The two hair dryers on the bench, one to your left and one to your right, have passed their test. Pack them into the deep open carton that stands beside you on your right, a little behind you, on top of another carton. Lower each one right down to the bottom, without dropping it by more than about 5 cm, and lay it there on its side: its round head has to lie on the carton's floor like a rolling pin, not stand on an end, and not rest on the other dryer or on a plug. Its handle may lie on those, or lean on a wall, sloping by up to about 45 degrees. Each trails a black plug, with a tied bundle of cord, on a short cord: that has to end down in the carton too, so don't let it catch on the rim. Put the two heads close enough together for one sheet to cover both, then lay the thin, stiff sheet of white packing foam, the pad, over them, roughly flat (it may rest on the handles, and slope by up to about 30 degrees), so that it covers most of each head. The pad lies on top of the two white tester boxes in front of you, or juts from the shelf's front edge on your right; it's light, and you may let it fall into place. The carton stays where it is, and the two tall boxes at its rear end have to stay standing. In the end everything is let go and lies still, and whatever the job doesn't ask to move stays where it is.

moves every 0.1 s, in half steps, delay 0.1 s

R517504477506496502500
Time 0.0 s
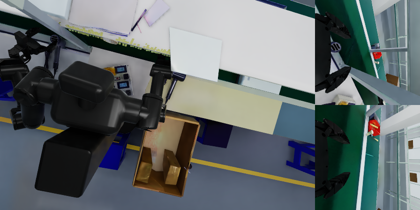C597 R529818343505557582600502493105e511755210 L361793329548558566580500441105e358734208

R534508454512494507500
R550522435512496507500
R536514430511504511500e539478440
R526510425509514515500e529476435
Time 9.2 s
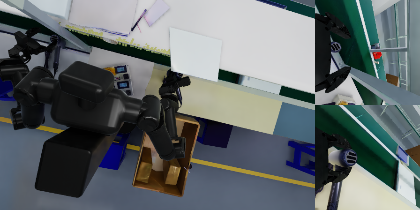C597 R557813273541577549545529416070e531724166 L361793329548558566580500441105e358734208

R466456464504482470490
R468452462501480472490
R474448463502480470490
R476446461500480470490
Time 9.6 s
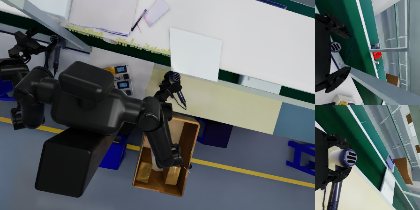C597 R552803267551564558563519424070e527715158 L361793329548558566580500441105e358734208

R474446459500478470490
R474442461500478470490
R474442457497478472490
R474438457495478472490
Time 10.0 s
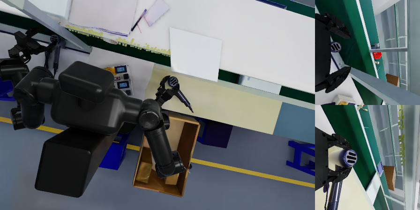C597 R547791259553552567577502437070e526704153 L361793329548558566580500441105e358734208

R474436457496478470490
R474432457498478470490e491424483
R472430452497478472490
R473426450495476472490
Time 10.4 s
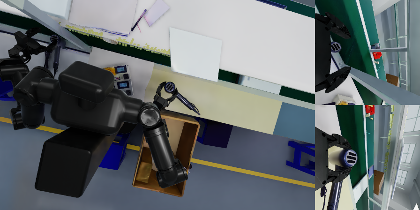C597 R540778251551542575586482452070e526689150 L361793329548558566580500441105e358734208

R475420449493476472490
R475418447493476472490
R471414442493474474490
R471412438489474475490
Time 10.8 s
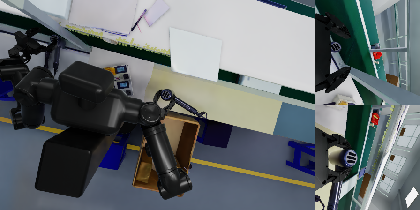C597 R533761241543535583588463470070e526669150 L361793329548558566580500441105e358734208

R469416436485476481490e476366537
R467422434483476485490e471370549
R466432428478480493490
R462438424474484499490
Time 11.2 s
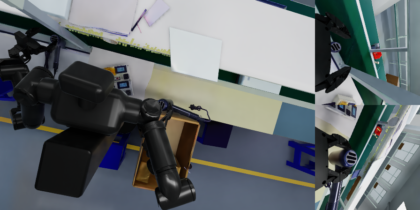C597 R525745228531539587586450491070e522644158 L361793329548558566580500441105e358734208

R464450432476492505490
R469464438478500509490
R471468442479502511490
R471470442479506513490e515458555
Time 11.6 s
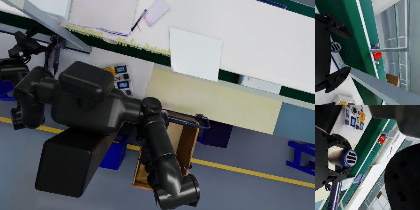C597 R517736214524553581589454504070e520626171 L361793329548558566580500441105e358734208

R469472442479510513490e519464553
R463474444479516515490
R465474442477520517490
R463478442477524517490
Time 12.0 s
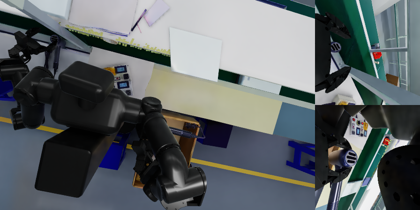C597 R510730203524567570593464502070e522619181 L361793329548558566580500441105e358734208

R463484444477528515490
R462510454479532513490
R460532464483532513490e505514478
R475552485489526509490e510528458
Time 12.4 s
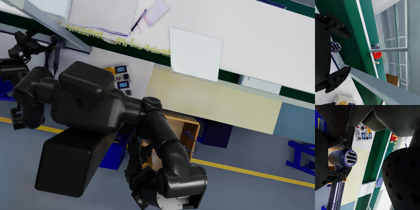C597 R503731192528580553596474488070e522617184 L361793329548558566580500441105e358734208

R490564499496520508490
R499564510500518506490
R513562511500514506490
R527562515500512506490
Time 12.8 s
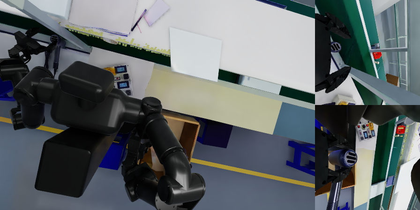C597 R501744190530584545595479476070e524624175 L361793329548558566580500441105e358734208

R531560518500512504490
R539552520500510506490
R543544520500508506490
R539534520500506504490
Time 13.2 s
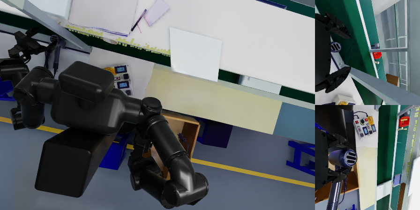C597 R508756192530587540593483468070e529631170 L361793329548558566580500441105e358734208

R531526516500506504490
R527520515500504504490
R523514515502504502490
R519510513e508504502
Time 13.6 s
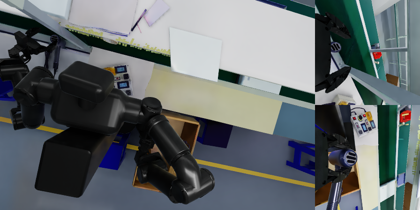C597 R514762194529588538592486464070e535634170 L361793329548558566580500441105e358734208

R515508511500502502490
R515506511
R514506509500502502490
R512506507
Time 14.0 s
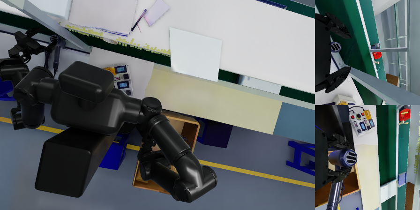C597 R517764196528588538592487463070e538635171 L361793329548558566580500441105e358734208

R510504507
R508502504500502500490
R508502504
R504500504
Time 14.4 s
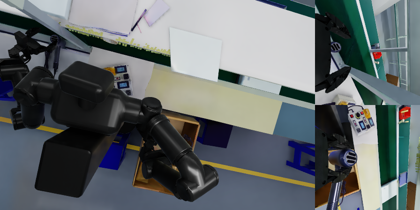C597 R519765197528589537592488462070e539636171 L361793329548558566580500441105e358734208

hold
hold
hold
hold
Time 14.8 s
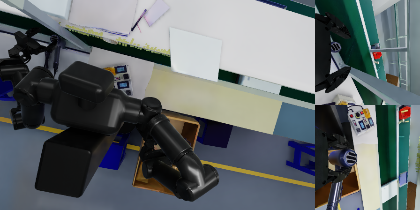C597 R519765197527589537592488462070e539636171 L361793329548558566580500441105e358734208

hold
hold
hold
hold
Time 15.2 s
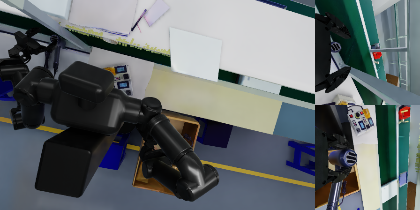C597 R519765197527589537591488462070e539636172 L361793329548558566580500441105e358734208

hold
hold
hold
hold
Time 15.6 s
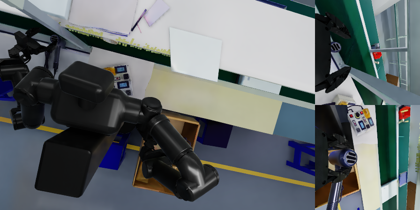C597 R519765197528589537591488461070e539636172 L361793329548558566580500441105e358734208

hold
hold
hold
hold
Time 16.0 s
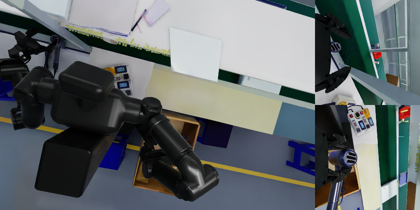C597 R519765197528589537591488461070e539636172 L361793329548558566580500441105e358734208

hold
hold
hold
hold
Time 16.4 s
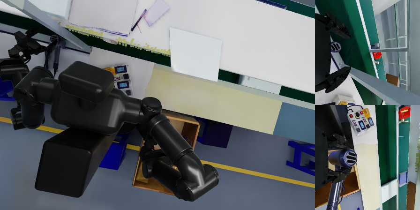C597 R519765197528589537591488461070e539636172 L361793329548558566580500441105e358734208

hold
hold
hold
hold
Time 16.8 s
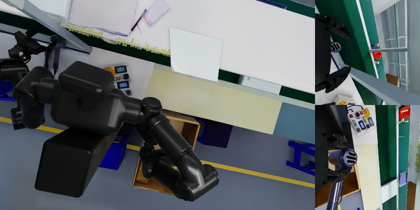C597 R519765197528589537591488461070e539636172 L361793329548558566580500441105e358734208

hold
hold
hold
hold
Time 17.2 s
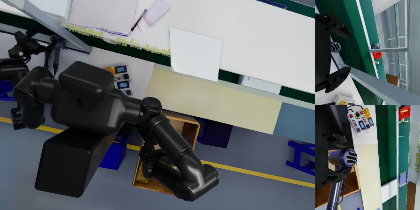C597 R519765197528589537591488461070e539636172 L361793329548558566580500441105e358734208

hold
hold
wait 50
R502530498503500512490
R502560498507498522490
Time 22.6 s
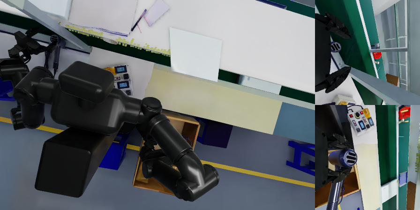C597 R519766197526589537591489461070e541637172 L361793329548558566580500441105e358734208

R506570498511490529490
R508568498512488533490
R513560489510486535490
R515554485506486536490
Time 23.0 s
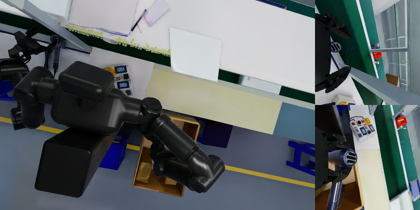C597 R520779196504590544593513465070e553650172 L361793329548558566580500441105e358734208

R515546481506484534490
R513538481510482533490e537554520
R513530481519480527490e516554497
R513524489525482521490
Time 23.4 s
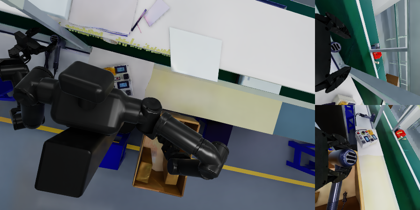C597 R523788192476584549589539477070e562662177 L361793329548558566580500441105e358734208

R507540476524492509490
R508556466524502499490
R502562462517516489490
R502562466509524480490
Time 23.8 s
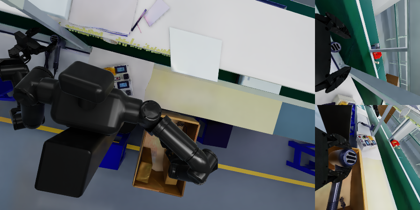C597 R524796186471574561588546486070e554674165 L361793329548558566580500441105e358734208

R496560466501522486490
R498564468497520490490
R499564472495518490490
R497566472490516493490
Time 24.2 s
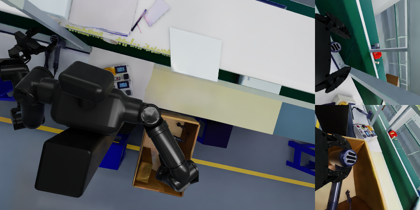C597 R524808178489576564589536472070e537684153 L361793329548558566580500441105e358734208

R497568474488514497490
R501566478488512495490
R499566478488508497490
R497568480486504501490
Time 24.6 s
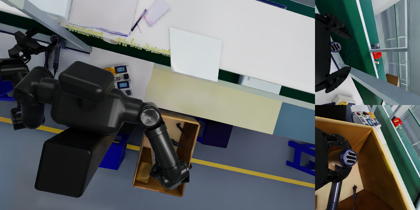C597 R524822172498582557587530461070e529692151 L361793329548558566580500441105e358734208

R501570482484504503490
R501568484484502503490
R499570484482500505490
R499570484482500505490
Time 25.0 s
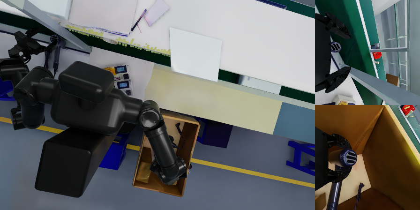C597 R524837168497588547585526455070e528700152 L361793329548558566580500441105e358734208

R501568488482500507490e501538512
R499570486482500507490
R501568490482500507490
R499570490480498509490
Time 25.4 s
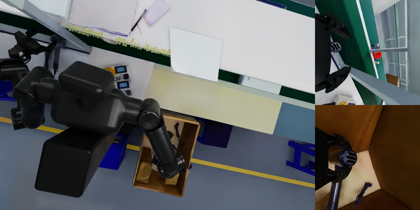C597 R523851163492594533584524451070e528708155 L361793329548558566580500441105e358734208

R499570488478498509490
R501568488478498509490
R499568490477498511490
R500564492477498511490
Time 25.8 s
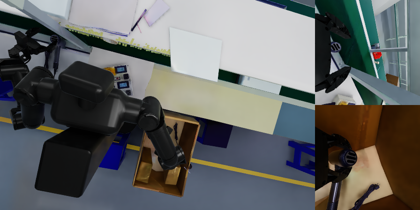C597 R521865159485598516583521448070e530718161 L361793329548558566580500441105e358734208

R504542500486498505490
R502534500488498505490
R495534490484498507490
R498532496486498505490
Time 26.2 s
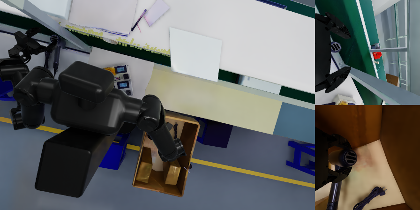C597 R521874157480598503582519446070e531726167 L361793329548558566580500441105e358734208

R500526500490500505490
R500520496490500503490
R498516496492498504490
R496514496494498504490
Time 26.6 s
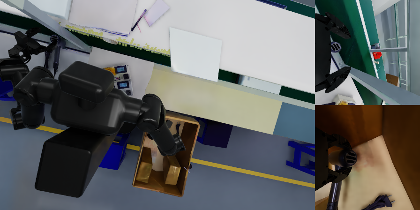C597 R520879156477597495582517445070e531732172 L361793329548558566580500441105e358734208

R498514496492500504490
R498514496492500504490
R498514498494498504490
R498508496
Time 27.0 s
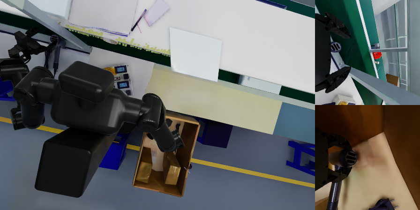C597 R520882156475596490582516445070e530735176 L361793329548558566580500441105e358734208

hold
hold
hold
hold
hold
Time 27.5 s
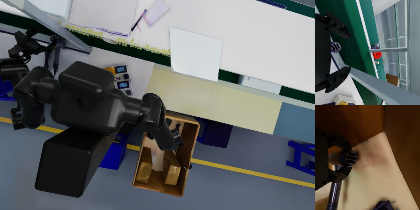C597 R519883156474596489582516445070e530737177 L361793329548558566580500441105e358734208

R500506498
R500512500
R500516502
R502516504
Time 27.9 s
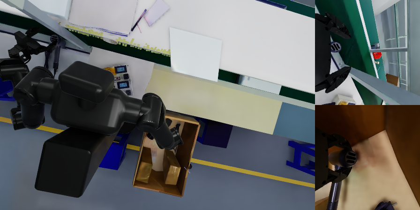C597 R519884155474596489582516445070e528739179 L361793329548558566580500441105e358734208

R502514502
R502514502
R502510502500500500518
R502504502500500498518
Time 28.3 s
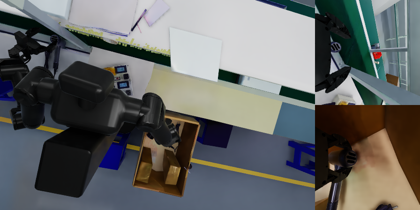C597 R520887155474596489582516445070e526742183 L361793329548558566580500441105e358734208

R500500502500500498516
R500500502500502500508
hold
hold
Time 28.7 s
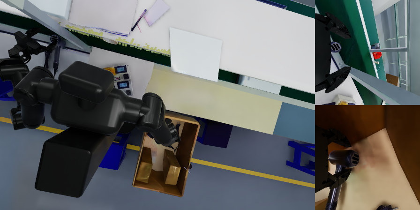C597 R519887155474596489582516445087e525743184 L361793329548558566580500441105e358734208

R498502504
R498502504
hold
hold
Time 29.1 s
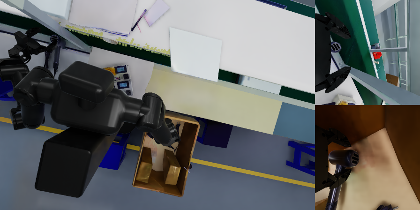C597 R519887155474596489582516445087e526742183 L361793329548558566580500441105e357734209

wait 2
R504470502 L492504508496510502500
R508440504 L481510517494518506500
R508434494 L479508523496518506500
R494462496498514498500 L475510517494522508500
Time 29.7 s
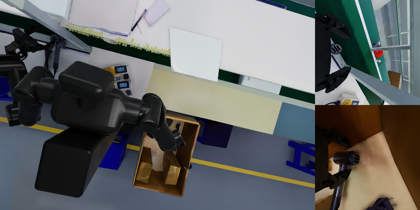C597 R521880157475596489582515444087e531735176 L359794330552561560575500434105e352734214

R490486499496530492500 L469512514491526512500
R490486501497536490500 L470516508493526516500
R492480506497536488500 L476522499497526516500
R498462508501534488500 L485528487499526516500
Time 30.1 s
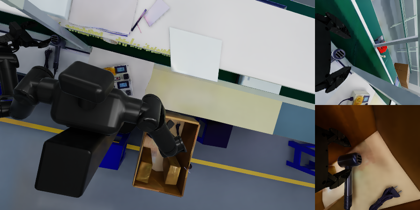C597 R520876157478597492568509428087e532727169 L353797332556568547561503421105e343731223

R497446512505536488500 L489532481499526518500
R504432504507526488500 L495530484499522514500
R504426502509518490500 L499526486499518512500
R504424500509516490500 L501524486499516512500
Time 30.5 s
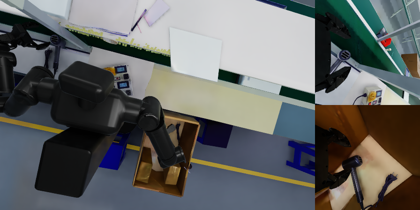C597 R521865161486599501551508415087e530716160 L351803330555574537546510412105e339729227

R502450498504508494500 L500514492500510508500
R502450496506502494500e485450475 L496514496500510508500
R508436504511500491500e483436473 L494516498501514510500
R506426496511502491500 L494518500501516512500
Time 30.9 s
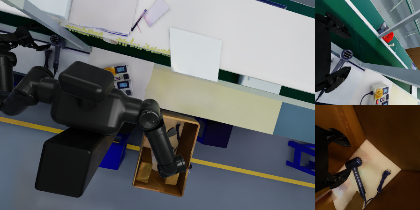C597 R522853162492599508547510413087e528704154 L351806328553578532537513408105e337728229

R502448496506500494500 L496512500500510508500
R504448494504494494500 L496510502500510508500
R508436500509488490500 L492516502499514510500
R506426494509486490500 L492516502499516512500
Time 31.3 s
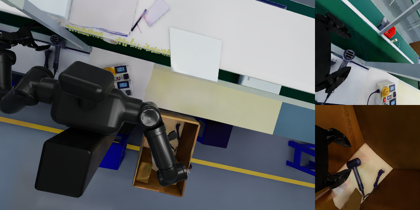C597 R524841162498599514550513414087e527692150 L350809328551582528527515405105e336726232

R500450494506492494500 L496512502500510508500
R502450494504486492500e488454495 L496514502499514510500
R506440498507478486500 L494520500499518514500
R506444494505482488500 L494516500499516510500
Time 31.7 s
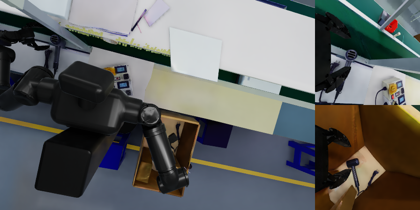C597 R526829162503598520560514421087e526681149 L348812328546586522516517403105e334725237

R500452492501480490500 L496520498499518510500
R502458496501476488500 L494522498499518512500
R500466494501480490500 L496518498499516510500
R498480494498490494500 L496510498500508506500
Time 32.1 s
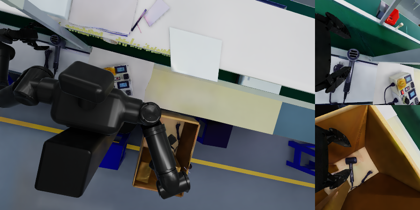C597 R527820162509597523573509432087e525673149 L347815328542589516502517402105e332724241

R498484496496488494500 L496510500500508506500
R498482500498484492500 L496512500502512508500
R498482498498484492500 L498510500502510506500
R498484496496488494500 L498508498500508506500
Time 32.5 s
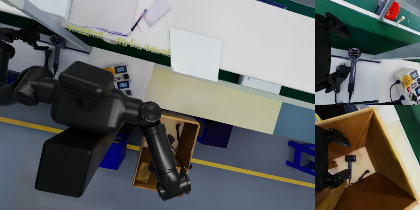C597 R527816162512597523580504440087e525670149 L346818327539591514494518402105e332723243

R496488498498492496500 L498508498500506504500
R498490500498488496500 L500504500
R500490498496486494500 L498504500500504502500
R500488498496486494500
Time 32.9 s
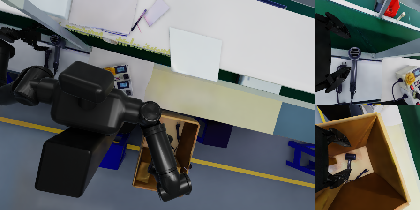C597 R527814161514596522585500447087e525668150 L346819327537592513490517402105e331723244

R500492500496490498500 L498502502
R500496500
hold
hold
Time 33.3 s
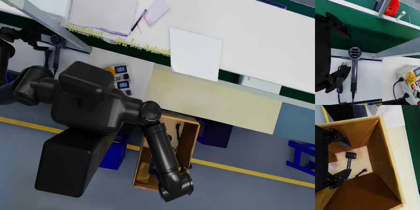C597 R527813161515597521588497452087e527667150 L346819327537592512489517402105e331723245

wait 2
L508522502494502508500
L518542505487504511500
L526546507485504511500
L518542505487502509500
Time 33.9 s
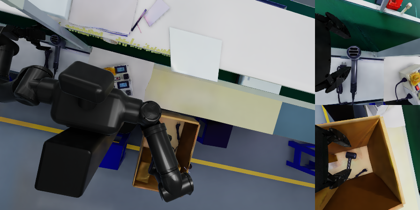C597 R527813161515597521588497452087e527667150 L348825327531595506487511401105e333725249

L516532505492502508500
L510528501492502506500
L510522499494502504500
L506518498494500504500
